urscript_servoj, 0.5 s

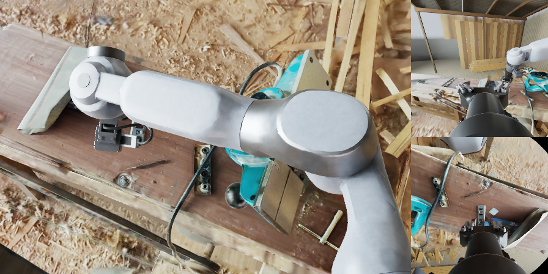R joints -155 -91 104 58 -21 14 -69, 621 74 41, 32 -4 -95, 15 99 1, 43. L joints 100 -62 -73 -136 -41 33 21, 420 330 258, 93 -26 -25, -26 -96 0, 90. Camera 121 -26 941, 44 -4 -90, -10 -100 0
servoj([-2.7064, -1.5937, 1.8096, 1.0202, -0.3643, 0.2448, -1.2038]) # right
rq_move(132) # right
servoj([1.7432, -1.0777, -1.2765, -2.3656, -0.7232, 0.5828, 0.3625]) # left
rq_move(0) # left

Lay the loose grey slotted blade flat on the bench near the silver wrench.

servoj([-2.8393, -1.5991, 1.9661, 0.9500, -0.5299, 0.3027, -1.2580]) # right
rq_move(128) # right
